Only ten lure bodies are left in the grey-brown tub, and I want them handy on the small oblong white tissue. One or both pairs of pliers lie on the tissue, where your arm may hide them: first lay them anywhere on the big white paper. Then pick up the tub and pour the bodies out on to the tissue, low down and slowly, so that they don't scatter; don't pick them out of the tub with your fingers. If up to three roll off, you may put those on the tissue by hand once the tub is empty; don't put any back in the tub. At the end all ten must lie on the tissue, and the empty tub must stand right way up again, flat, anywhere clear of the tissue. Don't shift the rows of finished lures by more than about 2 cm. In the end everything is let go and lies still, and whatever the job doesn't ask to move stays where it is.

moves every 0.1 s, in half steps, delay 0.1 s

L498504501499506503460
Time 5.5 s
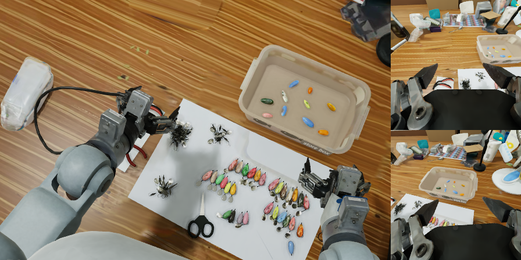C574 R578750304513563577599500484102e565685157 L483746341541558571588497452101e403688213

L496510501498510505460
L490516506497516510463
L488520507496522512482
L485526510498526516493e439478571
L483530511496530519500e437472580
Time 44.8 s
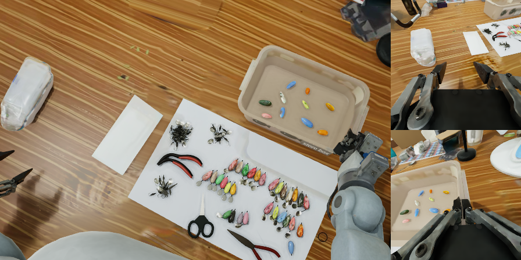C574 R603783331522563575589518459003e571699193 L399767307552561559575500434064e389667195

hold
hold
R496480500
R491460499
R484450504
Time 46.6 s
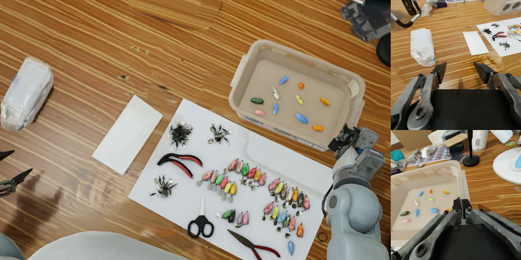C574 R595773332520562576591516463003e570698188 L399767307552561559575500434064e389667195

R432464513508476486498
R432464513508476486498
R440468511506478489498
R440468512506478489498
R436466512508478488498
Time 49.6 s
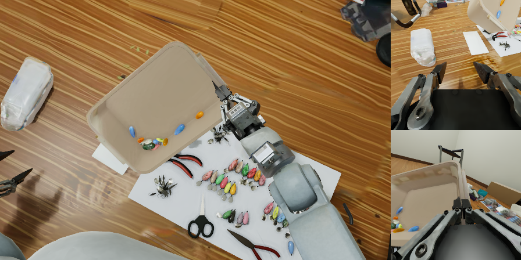C574 R509736348444515582575466557003e581696205 L399767307552561559575500434064e389667195

R459490511510486498498
R442486512514480497498
R452488510510486498498
R457484510510488492498
R446480510514486486498
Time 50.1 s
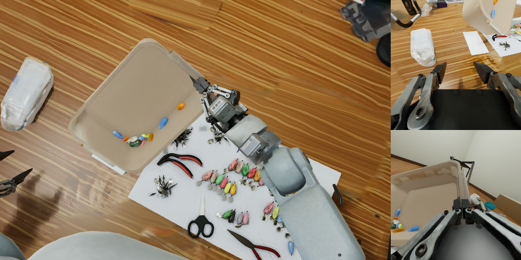C574 R497732350434508574565458563003e578697214 L399767307552561559575500434064e389667195

R450474511513488490498
R450476511513490489498
R442482512515488483498
R452478510512490491498
R453480512512490491498
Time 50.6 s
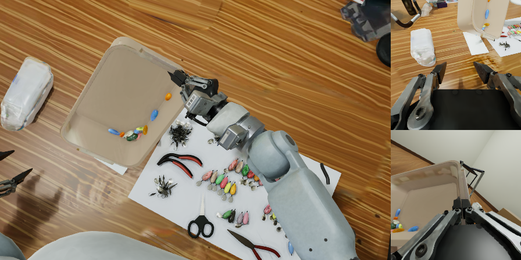C574 R484727352427508568553444564003e576697222 L399767307552561559575500434064e389667195

R442484512515488483498
R450482511513490489498
R453482512513492489498
R443490514515490483498e496486551
R452486508511490489498e500486545
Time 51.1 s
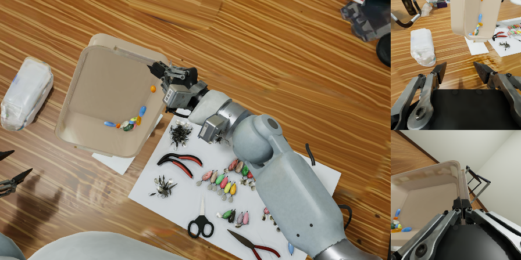C574 R471724355422510562540431561003e573696230 L399767307552561559575500434064e389667195

R452490510512490487498
R450498511515492483498
R452490508513492489498
R462494508509494490498e496486538
R469500510509496490498e499484537
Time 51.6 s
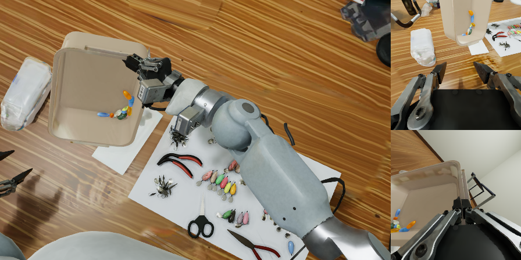C574 R459721357419512557527421555003e570693240 L399767307552561559575500434064e389667195

R468496506510494492498
R472498505506496493498
R481500505504498494498
R484500504505498496498
R486500503505498496498e505486524
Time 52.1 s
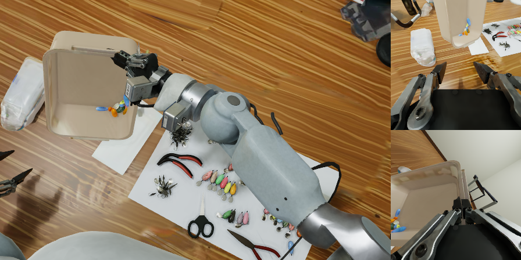C574 R453721358418514555520417551003e569691246 L399767307552561559575500434064e389667195

R484500504505498496498e506484526
R484500504504496494498
R489502504504498494498
R493500503
hold
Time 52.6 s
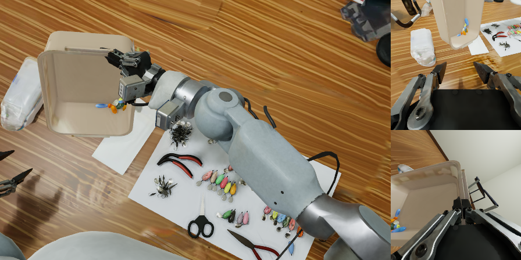C574 R450721359417516554516414549003e569689250 L399767307552561559575500434064e389667195

hold
hold
hold
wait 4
R501500485507500502498
R502500467513500501498
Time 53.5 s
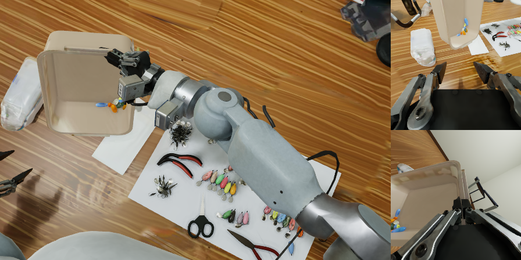C574 R450721359418515555516413547003e569689249 L399767307552561559575500434064e389667195

R503504441518500502498
R502498428525500503498
R501496420525498503498
R501498420525498503498e528506461
R502500450516500502498e518500480
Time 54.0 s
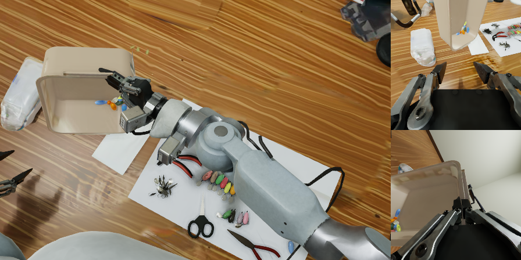C574 R451719344418501557518405527003e574692240 L399767307552561559575500434064e389667195

R501506448515498501498
R505502436524500501498
R502510450513500501498
R500512451511498502498
R507502446520500503498
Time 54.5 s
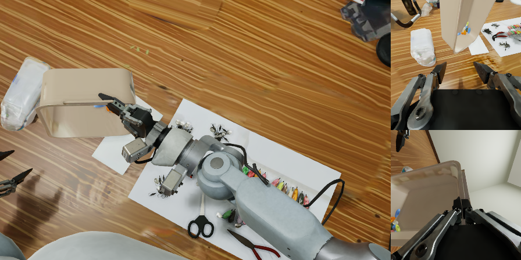C574 R451719332417490555519402511003e577693234 L399767307552561559575500434064e389667195

R507516441518500502498
R506520444515500501498
R506514455513500501498
R506514459511500500498
R506514466511500500498
